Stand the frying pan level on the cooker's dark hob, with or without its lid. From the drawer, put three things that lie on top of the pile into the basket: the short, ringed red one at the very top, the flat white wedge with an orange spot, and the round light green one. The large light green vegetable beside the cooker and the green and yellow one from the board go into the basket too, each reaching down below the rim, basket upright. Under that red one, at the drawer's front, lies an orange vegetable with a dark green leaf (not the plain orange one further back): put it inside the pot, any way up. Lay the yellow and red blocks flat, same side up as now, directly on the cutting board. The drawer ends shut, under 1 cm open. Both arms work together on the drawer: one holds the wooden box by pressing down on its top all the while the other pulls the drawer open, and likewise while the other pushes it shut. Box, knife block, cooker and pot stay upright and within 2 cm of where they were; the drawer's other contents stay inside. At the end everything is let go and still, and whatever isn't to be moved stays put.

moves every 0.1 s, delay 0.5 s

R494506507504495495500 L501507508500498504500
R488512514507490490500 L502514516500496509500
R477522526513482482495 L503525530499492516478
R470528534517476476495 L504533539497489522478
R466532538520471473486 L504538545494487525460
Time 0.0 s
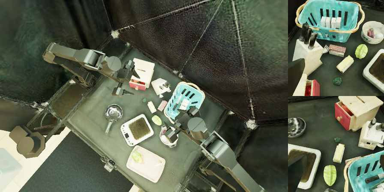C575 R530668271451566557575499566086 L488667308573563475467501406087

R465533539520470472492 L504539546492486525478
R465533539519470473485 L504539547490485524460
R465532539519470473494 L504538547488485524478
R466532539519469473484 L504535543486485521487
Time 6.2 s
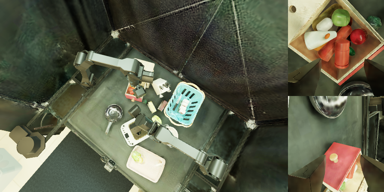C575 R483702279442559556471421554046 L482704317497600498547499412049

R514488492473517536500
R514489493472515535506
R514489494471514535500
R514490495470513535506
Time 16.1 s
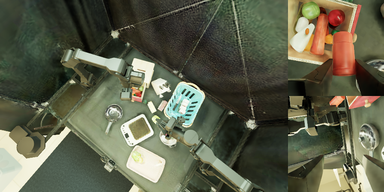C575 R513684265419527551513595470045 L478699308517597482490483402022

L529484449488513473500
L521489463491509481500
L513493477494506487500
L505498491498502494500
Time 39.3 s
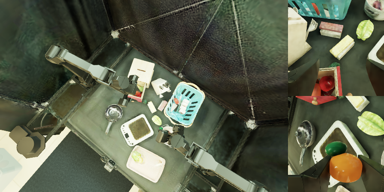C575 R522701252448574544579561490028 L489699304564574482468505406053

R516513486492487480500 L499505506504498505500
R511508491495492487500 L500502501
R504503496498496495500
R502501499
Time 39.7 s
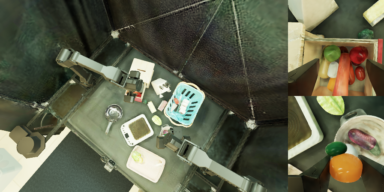C575 R532709243480595525598520505028 L488708317538592510480519404053

R501500500
hold
hold
hold
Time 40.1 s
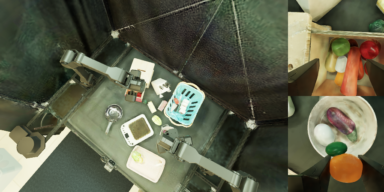C575 R538713238501599514598496520028 L487710320532594516481523404053

hold
R500510501 L504510501500500500489
R500520502 L508520502500499500489
R500527503 L508523503
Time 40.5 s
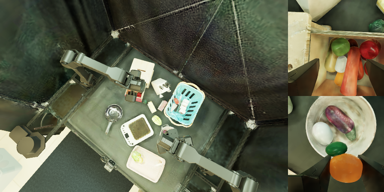C575 R538713238501599514598496521028 L487710320531594516481523404053

R500530503 L507520503500500500505
R500525502 L506517503
R500519501 L506516503
R500509501500501500514 L505515503
R500503500500501499514 L504514502
R500500499500500499509 L502509501
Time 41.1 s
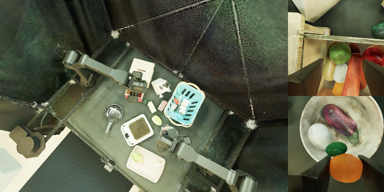C575 R538723239501599514598496520028 L490718321531593516483523404041

L500504501
R501488499 L498503501500500501482
R500474498 L498503501500500501482
R499460500501504506500 L497504501501500501492
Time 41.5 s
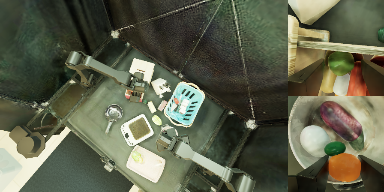C575 R539727239502599514598496520045 L493723322532593516483522404042

R497454502503507511500 L497503500
R492458509506513521500 L498503500
R489466514508518529500 L498503501
R486469521508520533500 L497491501500500502506
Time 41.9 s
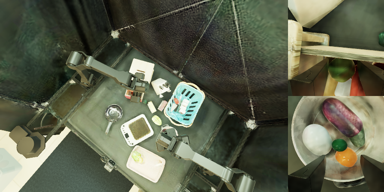C575 R538724239502599514598495520040 L494724322533593516483522404030

R484469524508519533500 L495479502
R483467527508518534506 L495467501
R482467528508516534506 L496461500
R482466530508514534500 L499460494493501491500
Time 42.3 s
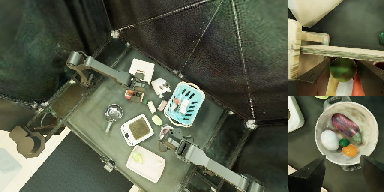C575 R536708241484597520599514508040 L493724322534593516483523404029

R481466529509512535500 L502462488487502483500
R481465530509509535500 L507465479482505477500
R481465531509507535500 L509467472481508475500
R482465530510504534500 L511468466481510473500
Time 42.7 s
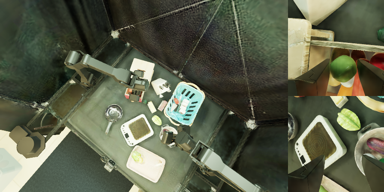C575 R528695253447574542576563485047 L492713322531594516482523404029

R483469528510502532500 L512467463481512473500
R489477521508501523500 L512468462482514473500
R493485513505500515500 L512468462483514473500
R496493505503499506500 L512469461485514473500
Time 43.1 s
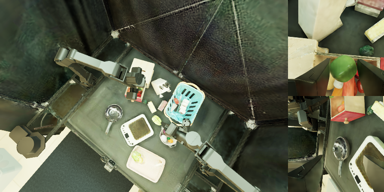C575 R521683264429542557541590485047 L494700317553585499482510402029

R498499501 L511469460485515472500
L510471462486515473500
L509473464488515475500
L507480475492511482500
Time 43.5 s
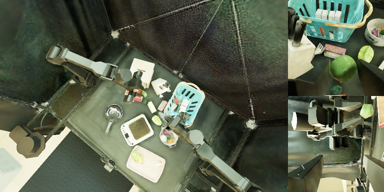C575 R515672274422504562502600496047 L500685300579551466464493407029

L504487483495507488500
L502496493498503494500
L500500497
L499501500
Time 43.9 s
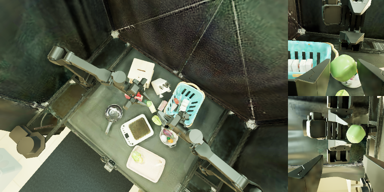C575 R514672275421502562500600496047 L504675286582515445445493416029

hold
hold
hold
hold
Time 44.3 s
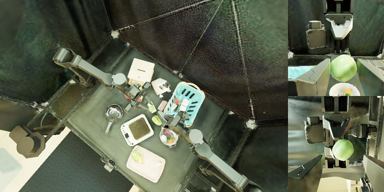C575 R514672275421502562500600496047 L506670280578499438438497422029

R492502504
R483503507
R480503511
R481501513
R484500512
R487500510
R493500506500500500471
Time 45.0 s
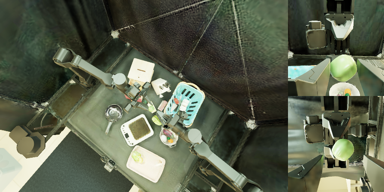C575 R511672276421502561500600496047 L506670280578499438438497422029

R498500502500500500471
R500500500500500501485
R500502500500500500490
R500502500500500500490
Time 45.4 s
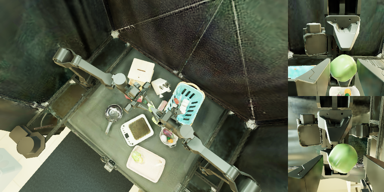C575 R504673280421502561500600496047 L506670280578499438438497422029

R500501500499500500490
hold
hold
hold
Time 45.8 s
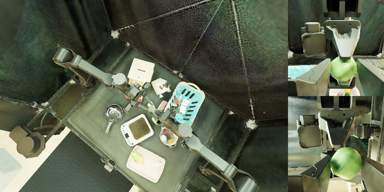C575 R504672281421502561500600497028 L505670280578500438438497422029

hold
hold
hold
L500499499500500500528
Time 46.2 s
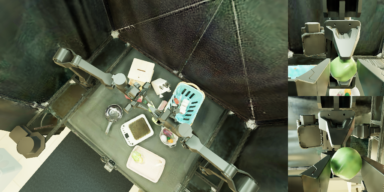C575 R504672281421502561500600497028 L505670280578500438438497422029

L501499500500500500528
L501501500500500501518
hold
R509500492 L491501508
R519501485499500499490 L482501515
R525507489486502494490 L475507529503497509500
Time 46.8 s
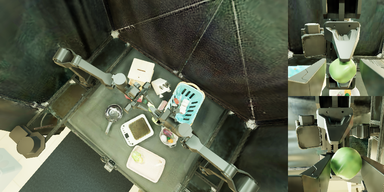C575 R504673281421502562500600496028 L506670280578499438438497422059

R526511495474503489490 L472512539506495518500
R526517503467506488490 L479519548508491526487
R525519507466508489490 L487525552509488530487
R526522511466510490490 L492527556507485531480
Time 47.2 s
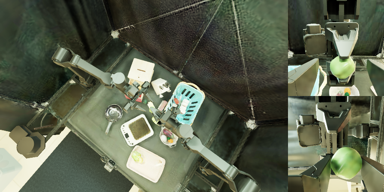C575 R506673279421502562500600496028 L503670282578499438438497422055

R528524513465512490490 L494529558505484531491
R529525514465514491490 L496529560503483531475
R529525515466516492490 L496530560501483531494
R529526516466518493490 L496530560498482531481
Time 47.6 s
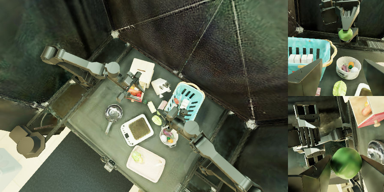C575 R517678278428535560512591461028 L494675298580525446447488416041

R529527515466518493490 L497530560496482531500
R529526515466519494490 L497528557494483529500
R529526515466520494490 L497526553493484526500
R528524514467520495490 L498519538494489518500
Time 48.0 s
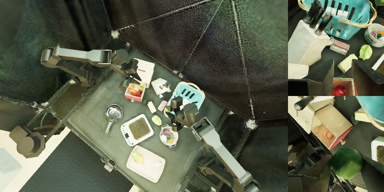C575 R528687283445570546512561421028 L492686322571561466476476406010

R527523513469520495490 L498513524496493512500
R519517509478515497490 L499505510498497506500
R512510506486510498490 L499501503
R504504503494504499490
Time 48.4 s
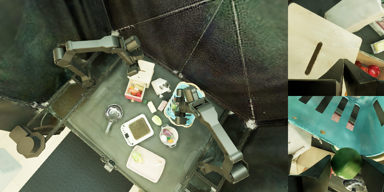C575 R539697290463591519492517402028 L491698346548585476511468406000

R502500502
hold
hold
hold
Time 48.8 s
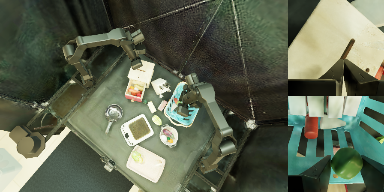C575 R549706295471595491467481408028 L490702355537590476524466409000

hold
R498509500
R497519500
R496528499
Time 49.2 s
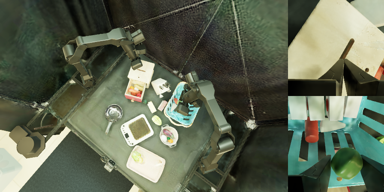C575 R549706295471595490466479408028 L490702355537590476524466409000

R495531499
R495530499
R496528499
R497523499
R497518499
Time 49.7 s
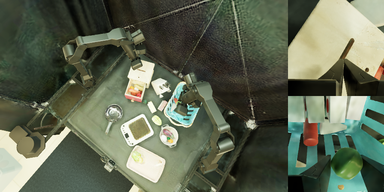C575 R549711295471595489466479408028 L490702355537590476524466409000

R499509499500500501514
R500503500499500501511
R500500500500500500507
R500499500500500500495
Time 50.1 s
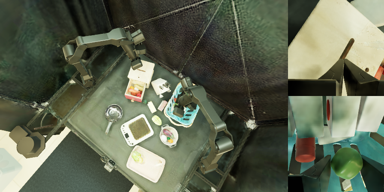C575 R547722294471595490466480408028 L490702355537590476524466409000

R502487500
R504474501
R507459501
R508450501501499499500
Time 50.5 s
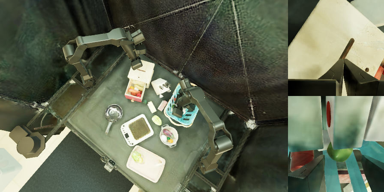C575 R546726294470595489466479408039 L490702355537590476524466409000

R495453501510486496500
R482460501518474492500
R464472503523465490489
R453478503524462490489
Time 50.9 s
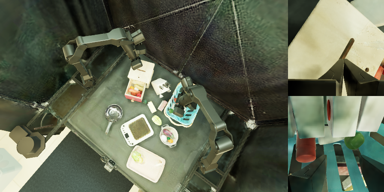C575 R547719294470595489466479408038 L490702355537590476524466409000

R442489502525461490488
R437497502525461490492
R434508502525464490487
R432514501525466490500
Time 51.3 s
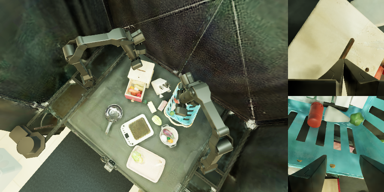C575 R541700295479598500494499400028 L490702355537590476524466409000

R432520500524469491488
R434523499523471492500
R438524498522475492500
R440525499521479492500
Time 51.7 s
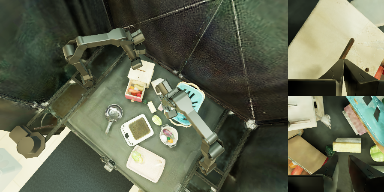C575 R520699295484596522543526414011 L490702355537590476524466409000

R456518499515486495500
R472512499510491497500
R489505500505496498500
R497502501
